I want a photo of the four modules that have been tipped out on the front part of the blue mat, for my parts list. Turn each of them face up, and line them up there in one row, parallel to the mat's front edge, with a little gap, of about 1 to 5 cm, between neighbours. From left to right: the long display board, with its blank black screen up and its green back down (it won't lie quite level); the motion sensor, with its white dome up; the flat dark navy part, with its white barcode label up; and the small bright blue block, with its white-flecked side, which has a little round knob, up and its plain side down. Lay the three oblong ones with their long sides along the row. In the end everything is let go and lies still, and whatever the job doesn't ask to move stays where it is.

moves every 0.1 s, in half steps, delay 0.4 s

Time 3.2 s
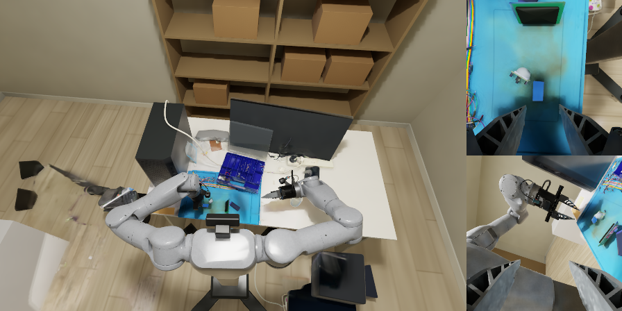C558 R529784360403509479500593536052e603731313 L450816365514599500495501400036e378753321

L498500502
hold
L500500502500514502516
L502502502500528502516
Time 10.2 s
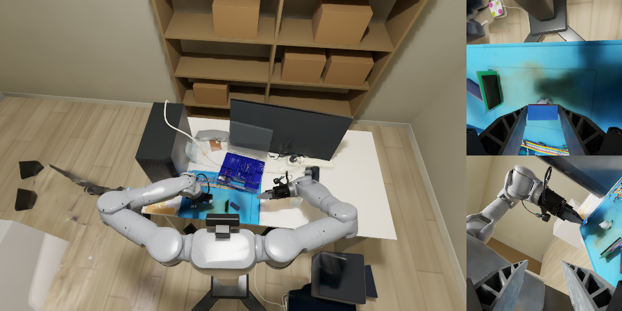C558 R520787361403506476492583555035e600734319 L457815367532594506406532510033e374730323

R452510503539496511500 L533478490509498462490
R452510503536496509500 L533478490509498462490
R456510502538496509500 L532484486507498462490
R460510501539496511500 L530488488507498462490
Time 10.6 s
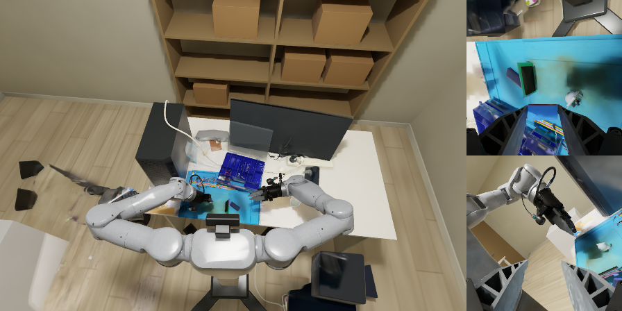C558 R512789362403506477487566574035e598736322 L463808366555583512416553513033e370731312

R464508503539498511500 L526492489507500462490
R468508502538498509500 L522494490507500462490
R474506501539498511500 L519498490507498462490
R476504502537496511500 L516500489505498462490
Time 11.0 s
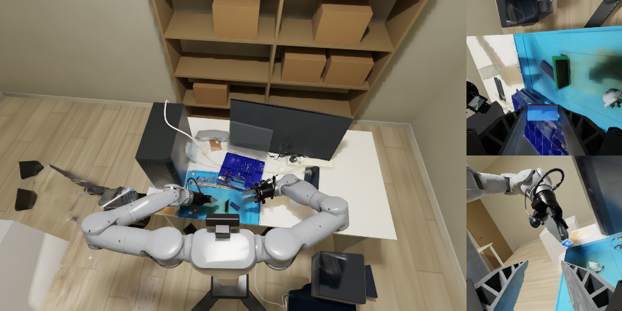C558 R503791363403507476481542589035e596738326 L471803365576563518435574518033e368731305

R478506502536498509500 L516502489505500462490
R482506503536498509500 L515504491506500466490
R490502500522498508500 L509508492502500479490e506528513
R490502502520500507500 L509506492503502481490e508530511
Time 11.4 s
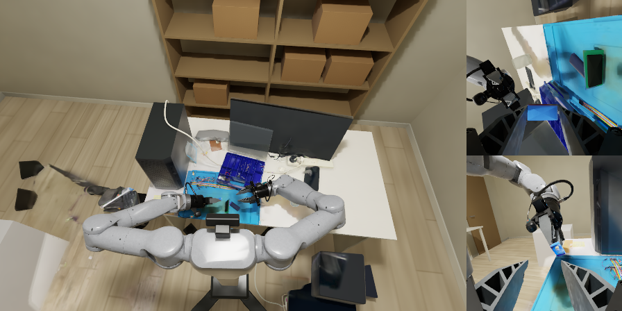C558 R497793363403506476477514596035e594741329 L476799364590537522458588524033e368734305

R490504502525500505500 L509500496505500475490
R490502500526498507500 L511504494505500475490
R490502502524498508500 L511506494504500479490
R492504501524498508500 L511506494505500481490
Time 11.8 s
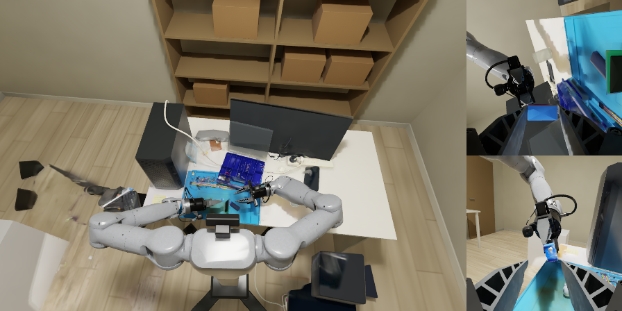C558 R494794364403506476476490596035e592742330 L479798363596514523480594529033e369739309

R494502501520500507500e502524487 L509506494501500486490
R496500503509500502500e504520487 L505506495499500494490
L504504497
hold
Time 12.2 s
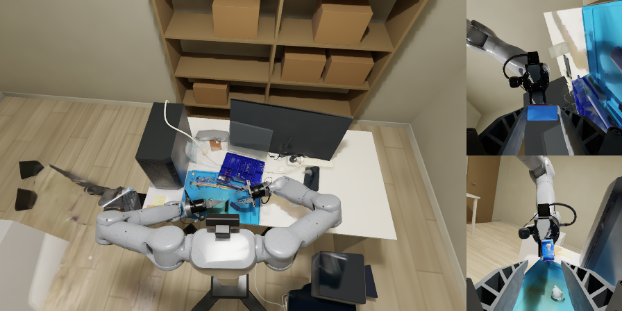C558 R493795364403506476475471592035e592744330 L480797362597496524495594534033e371744312

L502502498
hold
L502502498
hold
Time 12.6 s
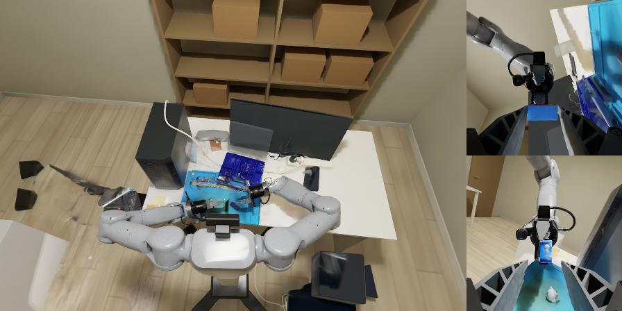C558 R492796364403506475475467591035e592746330 L481797362597494524497594534033e372746314

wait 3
R487500494
R472500491
R463500487
R463498487
R463498487e494520499
R463500487e494522499
R468500490
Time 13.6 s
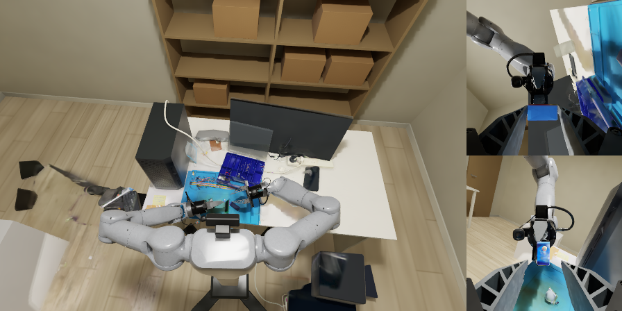C558 R488796363403506477476467591035e591747330 L481798362597494524498594533033e373746314

R476500490
R482498493
R489500494
R493500497502498500465
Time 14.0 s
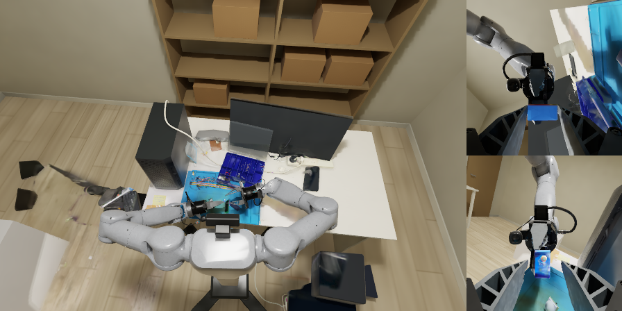C558 R482796362403506477476467591035e590749330 L481798362597494524498594533033e373746314

R495498497502500500465
R496498499500500500478e501512492 L500500500500500500507
R496496499500500502484e500514490
R496496499500500502484
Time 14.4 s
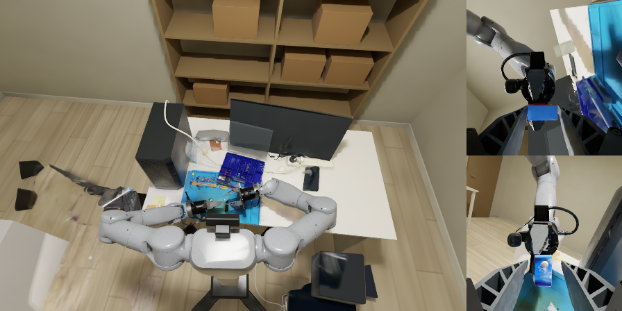C558 R480796361403506476476467591029e589750331 L481798362597494524498594533033e373746314

R496496499500500500484
R496496499 L500500498500502500514
R495496497 L500500498500502500512
R498498498 L491500498500500500508
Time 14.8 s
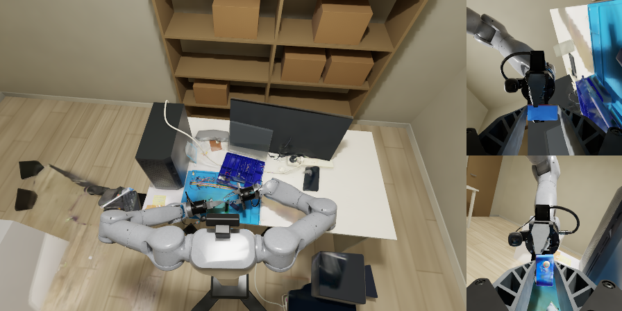C558 R480796361403507476475467591017e590751330 L481798362597494524497594533033e373746314

L483502497
R516500509e502508491 L462504493
R534500520e504506489 L447506488
R542502531499508484490 L454508492
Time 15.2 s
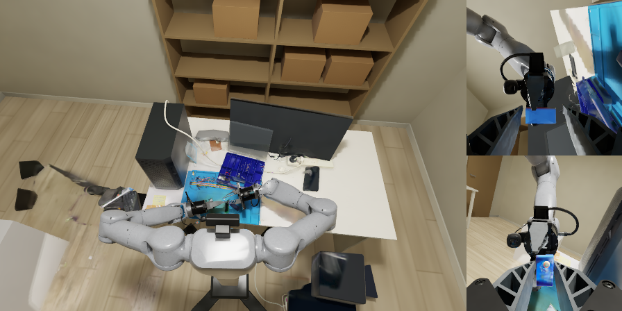C558 R480796361403506476476467591017e590752329 L481798362597494524498594533044e372746313

R542504531498512468490 L469508498
R546498526499514464490 L478506502490494510500
R549498521499514464490 L478508502480486522500
R548504507499514464490 L479500506476482525500
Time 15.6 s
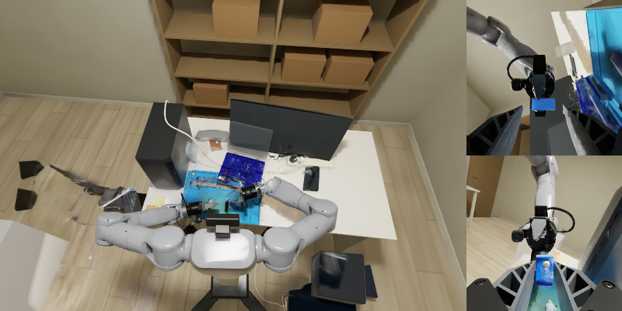C558 R484796363403511477475469592017e591751327 L474798360597494524498594533044e370743309

R548510495499514462490 L481498506476484523500
R541518482497514462490 L481498510476484525500
R536520477497514464490 L482496513476482525500
R530524474497514464490 L485496515476482525500
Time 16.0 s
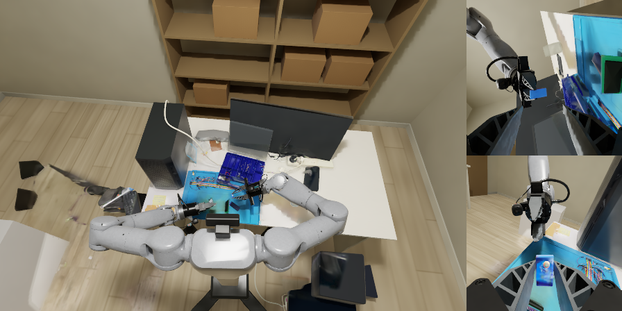C558 R493798367408536486476477594017e597743322 L470800360595509531484597520044e368738303

R525528473497514464490 L486498515476484525500
R519532472497512462490 L489496516478486524500
R515534473497512462490 L491496516478484524500
R510534478497512464490 L493498518478484524500
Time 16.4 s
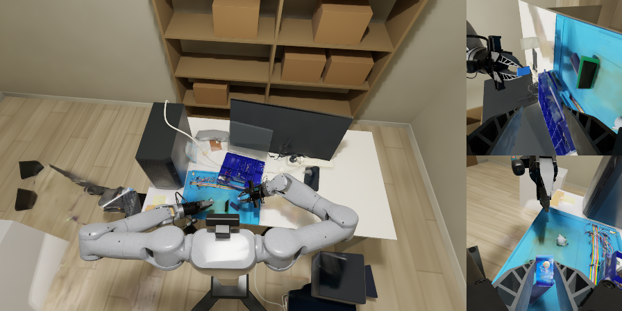C558 R500802364419558492480485597017e601738316 L467802361588531537467594501044e366732296

R508538478497510464490 L493498518478484524500
R504540479497510464490 L495496519478486524500
R502540479497510464490 L499496518478486524500
R501542482497510464490 L500498522478486524500
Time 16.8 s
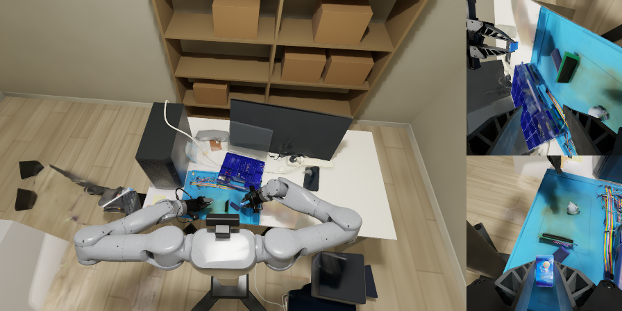C558 R505810359440580499489493599017e602736315 L464804364573556539449583476044e366730294

R497544486497510464490 L502498520478486522500
R495544485495510464490 L500498522478486524500
R494546487493510465490 L500498522478486524500
R497542496497508462490 L502498524478486524500e529526580
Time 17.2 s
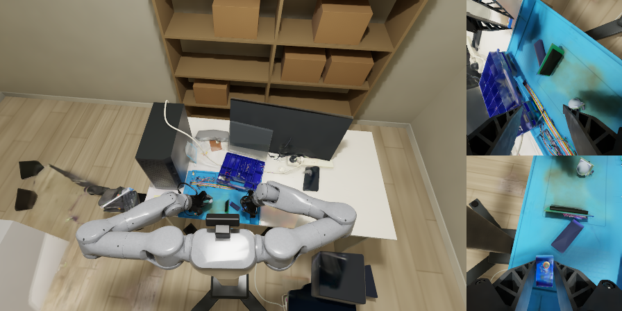C558 R507818356461592502496497600017e598737321 L462806366558574535440567457044e367731299

R508536513502508455490e367394628 L500500522478484524500e535526581
R511528514504502467490e396424585 L503504518476484523500
R507522515505498483490e433454545 L501504516476486525500
R503512507 L502500520478486524500
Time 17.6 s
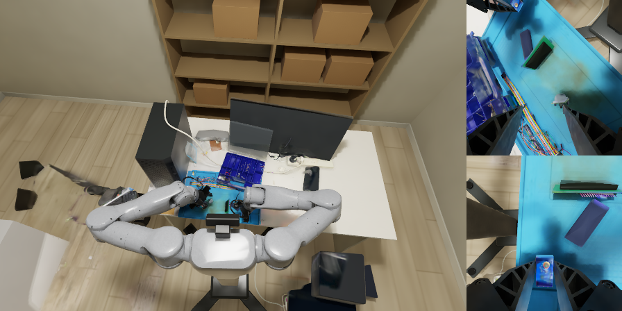C558 R506828352486599498507503600017e586735338 L460807370536590524435543437044e372735316

R503506504 L501502516476484523500
R502504500500500500514e479472510 L502502512486490513500
R500504500500500500512e472464513 L502500510
R503496506502498498510 Le501478504
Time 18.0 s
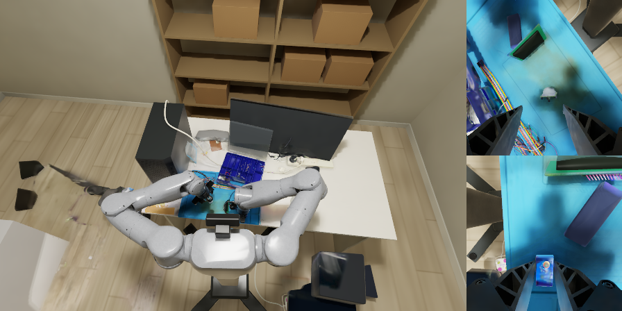C558 R507832354500600500508500600017e572723351 L459809372517598510437518424044e379737330

R503490504 Le499474504
R502480502e484456501 L497496505
R502470500e480442500 L499496504
R503462506
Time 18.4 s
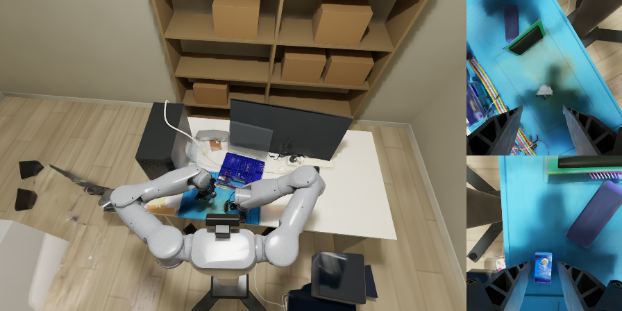C558 R507833354500600500508500600027e568718352 L460809372512599503440510421044e384737337

R502466502
R502472500e482452493 Le501478504
R500478502e475448495 Le501476504
R505482505
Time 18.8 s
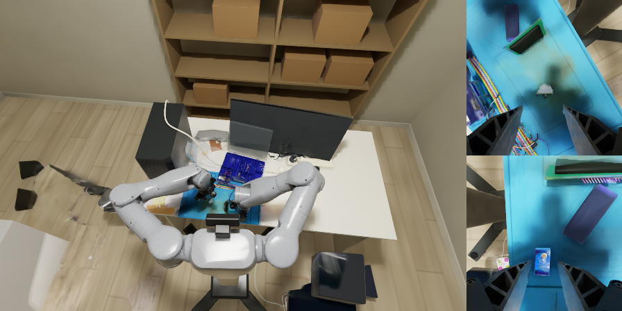C558 R507829354500600499508501600027e566712353 L460809373511599504440510421044e384734337

R502486502
R502488498e481468495
R502488498e477464494
R505488503
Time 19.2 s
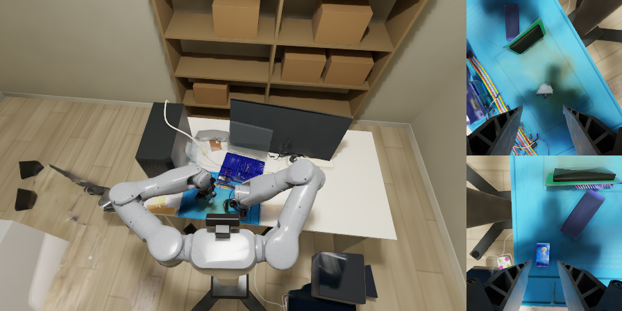C558 R507823354500600500508500600027e563704351 L459809373511599504440510421044e384732338

R502488502 Le500482502
R502492500 Le500482502
R502496498e487484496
Re487486498
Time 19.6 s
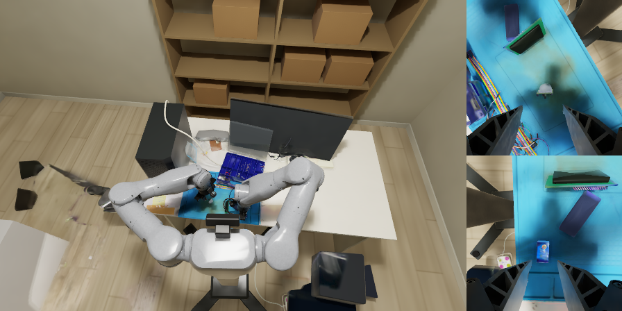C558 R507821354500600500508500600027e560699350 L460809373511599504440510421044e384731338

hold
hold
hold
hold
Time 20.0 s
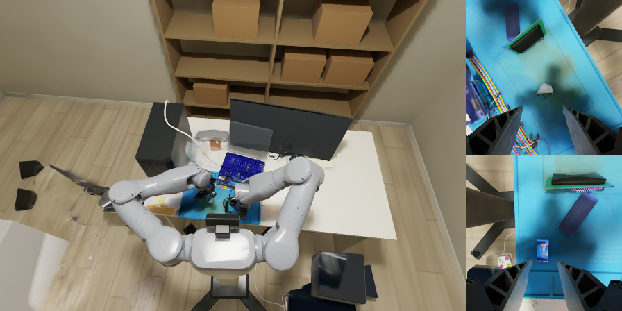C558 R507820354500600500508500600027e559697350 L460809373511599504440510421044e384730338

hold
hold
hold
R498480500498506502517 L500510500
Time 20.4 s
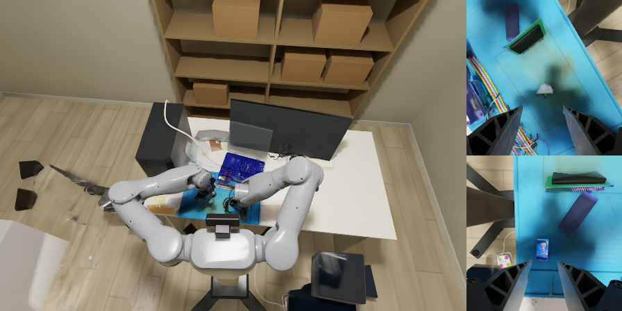C558 R507820354500600500508500600027e559696350 L459809373511599504440510421044e384730338

R496458503499510504517 L502518502
R492446510499516508511 L500524500496498503500
R490446510496522511500 L500524500495498505500
R488448512496524511500e516464466 L500526500495498505500
R485448515496524511500e508462468 L500526500497496505500
